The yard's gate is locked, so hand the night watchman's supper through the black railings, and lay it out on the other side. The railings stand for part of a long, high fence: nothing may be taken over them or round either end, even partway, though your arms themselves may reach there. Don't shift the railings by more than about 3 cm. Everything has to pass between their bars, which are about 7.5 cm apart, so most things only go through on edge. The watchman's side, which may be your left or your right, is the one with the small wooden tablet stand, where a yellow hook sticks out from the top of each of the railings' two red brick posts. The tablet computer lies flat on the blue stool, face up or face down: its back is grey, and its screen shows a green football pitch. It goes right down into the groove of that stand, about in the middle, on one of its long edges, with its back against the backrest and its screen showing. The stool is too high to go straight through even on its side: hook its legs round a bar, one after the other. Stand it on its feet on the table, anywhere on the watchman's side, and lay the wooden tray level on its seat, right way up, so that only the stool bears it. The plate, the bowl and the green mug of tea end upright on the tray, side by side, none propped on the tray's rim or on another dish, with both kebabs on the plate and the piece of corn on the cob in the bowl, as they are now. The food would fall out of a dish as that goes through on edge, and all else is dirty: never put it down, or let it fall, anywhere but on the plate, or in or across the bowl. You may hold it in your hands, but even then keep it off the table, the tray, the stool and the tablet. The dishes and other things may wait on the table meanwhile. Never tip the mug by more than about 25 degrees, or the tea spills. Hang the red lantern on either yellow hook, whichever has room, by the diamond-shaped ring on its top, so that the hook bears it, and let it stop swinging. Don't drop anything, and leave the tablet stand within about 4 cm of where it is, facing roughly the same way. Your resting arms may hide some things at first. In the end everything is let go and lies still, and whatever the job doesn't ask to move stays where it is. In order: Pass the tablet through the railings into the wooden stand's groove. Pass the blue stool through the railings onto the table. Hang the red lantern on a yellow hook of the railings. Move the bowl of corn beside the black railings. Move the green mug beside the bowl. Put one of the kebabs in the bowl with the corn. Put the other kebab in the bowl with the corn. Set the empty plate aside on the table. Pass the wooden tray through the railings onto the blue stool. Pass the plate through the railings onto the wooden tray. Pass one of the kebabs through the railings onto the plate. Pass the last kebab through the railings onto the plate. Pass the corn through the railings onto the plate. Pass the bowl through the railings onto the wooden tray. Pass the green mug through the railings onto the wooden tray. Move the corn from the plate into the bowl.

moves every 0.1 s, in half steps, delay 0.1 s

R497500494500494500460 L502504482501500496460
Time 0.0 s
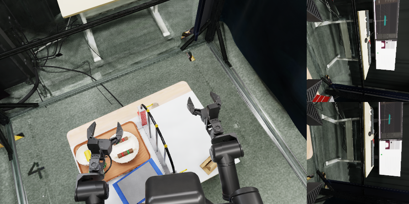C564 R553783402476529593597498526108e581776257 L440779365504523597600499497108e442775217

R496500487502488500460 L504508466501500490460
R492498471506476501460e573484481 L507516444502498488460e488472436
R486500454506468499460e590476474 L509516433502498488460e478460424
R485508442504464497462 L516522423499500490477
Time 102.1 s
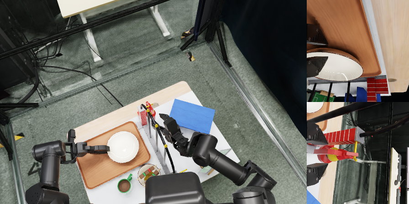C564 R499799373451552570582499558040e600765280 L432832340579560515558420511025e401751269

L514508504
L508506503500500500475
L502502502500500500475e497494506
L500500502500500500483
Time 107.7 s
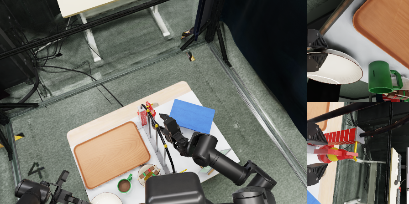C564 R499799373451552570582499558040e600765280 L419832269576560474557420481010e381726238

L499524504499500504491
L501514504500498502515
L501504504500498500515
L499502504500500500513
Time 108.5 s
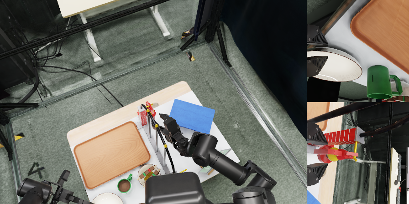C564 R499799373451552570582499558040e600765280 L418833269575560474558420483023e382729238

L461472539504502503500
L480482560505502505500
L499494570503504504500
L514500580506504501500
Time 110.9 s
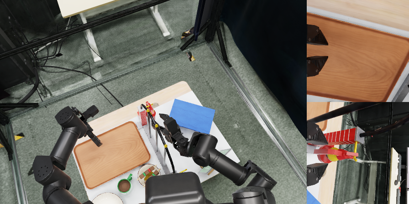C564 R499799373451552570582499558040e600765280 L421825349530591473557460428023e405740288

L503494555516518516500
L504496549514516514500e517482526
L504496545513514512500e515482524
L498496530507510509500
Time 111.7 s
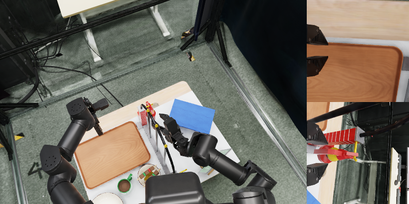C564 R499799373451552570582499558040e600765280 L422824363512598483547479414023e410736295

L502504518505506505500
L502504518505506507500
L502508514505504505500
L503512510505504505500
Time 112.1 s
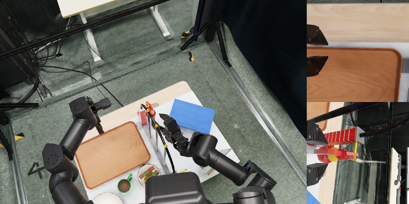C564 R499799373451552570582499558040e600765280 L422825366509599485544483412023e412736296

L499508506
L502504502
hold
hold
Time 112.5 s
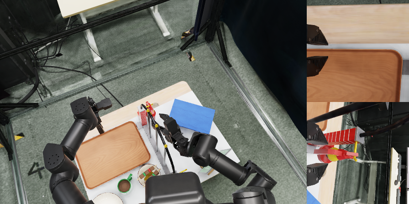C564 R499799373451552570582499558040e600765280 L422825367507599487543485411023e412737296

hold
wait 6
R512490485496500499500 L502514498
R522482473492500501500 L502528498
R532470460486500502500 L503538494
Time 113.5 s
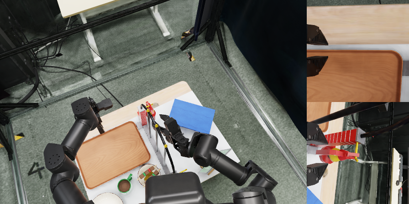C564 R500798371450553569581501558040e602765280 L423827367506599487543486411023e413738296

R537468450479500503500 L501538494
R537458452479498503500 L501534494
R536456454477494503500 L501528494
R530446459485484504500 L501520496
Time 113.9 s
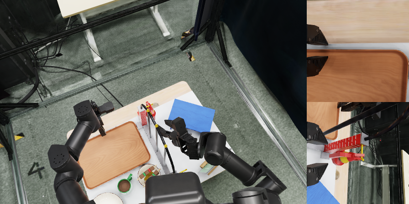C564 R506792360448562558580512559040e608762278 L423835366506599487543486411023e416740297

R526438467493476505500 L500516498
R518460482498484502500 L502508500
R518460486508482503500e537472495 L500502500500498498477
R512450469513470506500e553458483 L500500500500498498477
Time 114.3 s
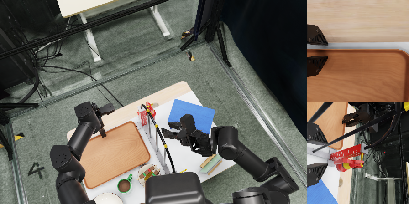C564 R510782354438563547571518568040e616755279 L423837366507599487543485411020e417741297

R522448469520468505500 L498500500500500500484
R520452470521470507500 L496500497
R520466470519476507500
R520474472517482506500
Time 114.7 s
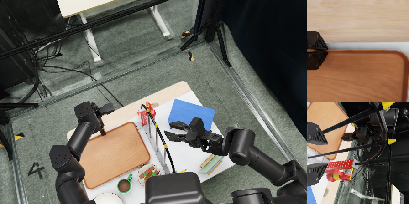C564 R512771348425553540553511584040e628745274 L424837366507599487543485411004e417741297

R516480472513484506500 L496482499
R513484476514486504500 L496464499
R511488479512488504500 L497448504
R509490479509488505500 L497442508
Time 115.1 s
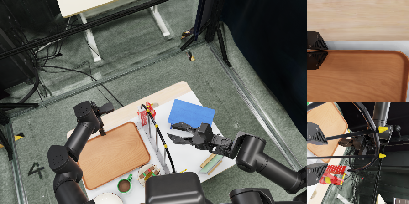C564 R515766343419545537543503590040e635736266 L423833365507599486543484411004e414740296

R504494486508492503500 L496442518510510503497
R499500492506494503500 L494442528515520506498
R497500496 L496434528522526505498
L496426528526528505498
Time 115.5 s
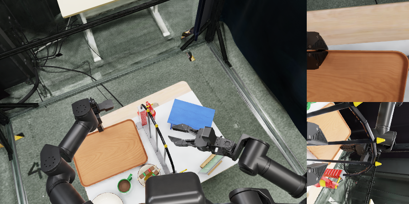C564 R515764341415541534537499593040e637734263 L423822368503600493535492407003e408736293

L496448518518516504498
L504446517518518502498
L504434517524524505498
L505422523529528506498
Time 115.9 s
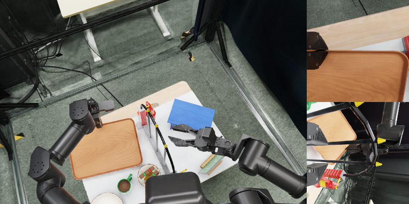C564 R515765341415541534537499593040e637734263 L422812371499600507521507402003e400732288

L517422522528530504498
L527426524528530502498
L529426528528528500498
L520454519516518498498
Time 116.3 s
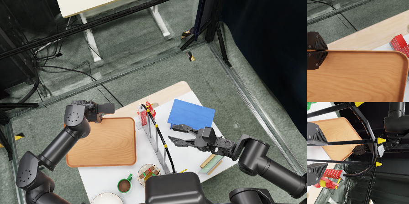C564 R515765341415541534537499593040e637734263 L426798375500597526500526403003e393728281

L519458513519516496498e485500476
L527450510527520495498e477498463
L532444502533520494498
L533448494535518495498
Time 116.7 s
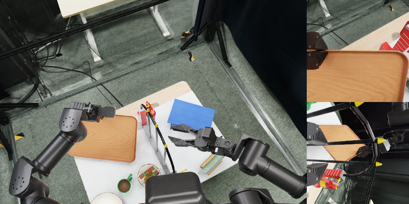C564 R515765341415541534537499593040e637734263 L431789378507591541488542410003e389726275

L530454488535516493498
L528456484535516493498
L524458483535514493498
L524460483536514491498
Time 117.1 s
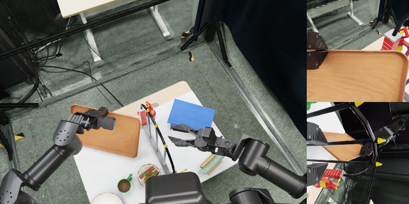C564 R515765341415541534537499593040e637734263 L437780376517577562481564426003e383723263

L522462483536512491498
L518464482534510490498
L514478488519506492498
L509482489519504494498
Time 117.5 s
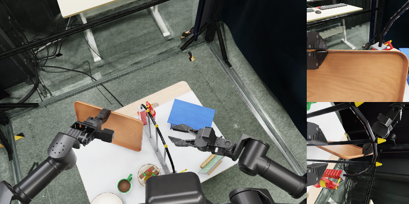C564 R515765341415541534537499593040e637734263 L441773373527559576481581444003e380718253

L513476494525506493498
L511480489521506493498
L509484491517504492498
L507484493517502494498
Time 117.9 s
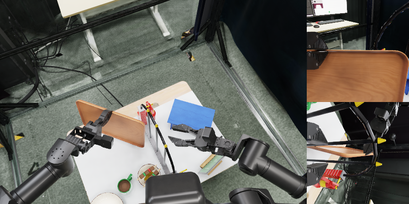C564 R515765341415541534537499593040e637734263 L444769371533545583484589458003e379715249

L507486493517502494498
L505488495513502496498
L503488496513502496498
L504484497515502496498
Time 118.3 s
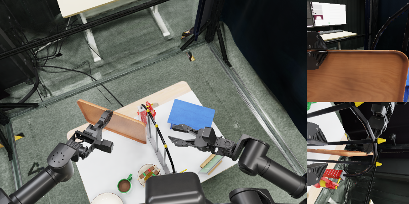C564 R515765341415541534537499593040e637734263 L445767370535535587488594467003e378714246

L502490498508500497498
L502496500
L500494502
L502492502
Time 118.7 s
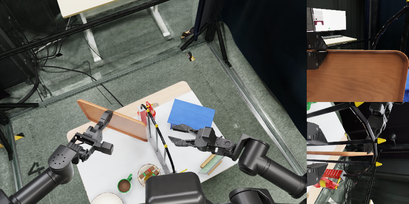C564 R515765341415541534537499593040e637734263 L445767369536531588489595471003e378714246

L502492502
L500492502
L500492502
L500492502
L500492502
L500492502
L500494502
L499494504
L500496502
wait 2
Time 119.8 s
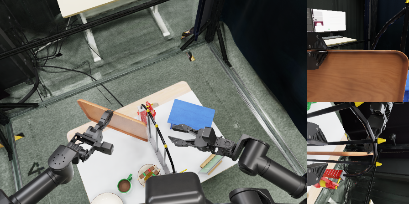C564 R515765341415541534537499593040e637734263 L446766369536530588489595472003e378714246

hold
L513498496500502498498
L528496490501502496498
L549498480
L566504472
L575506467
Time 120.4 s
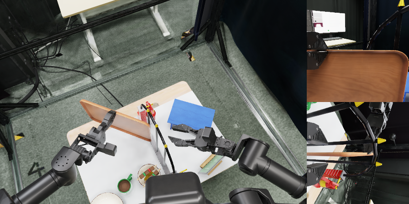C564 R515765341415541534537499593040e637734263 L451765367536529589490596473003e379715246

L573506469
L573504469
L573504469
L573504467
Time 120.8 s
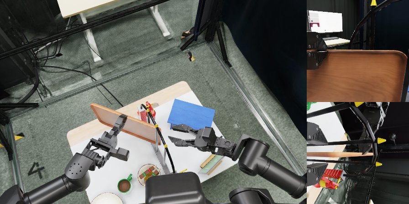C564 R515765341415541534537499593040e637734263 L464765362537529589490596473003e380721250

L571504469
L573506467
L573506467
L560506472
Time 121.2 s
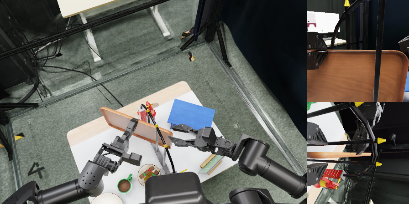C564 R515765341415541534537499593040e637734263 L477765357537529589490596473003e384730255

L550506476
R489506505 L526504487e514528502
R479512509 L515504492e505514495
R483506508
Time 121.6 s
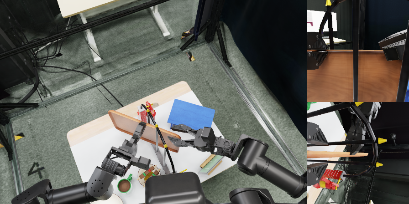C564 R514766341415541534537499593040e636735264 L485765353537529588490596472003e387738259

R485502508
R485506510
R485508510
R487504508
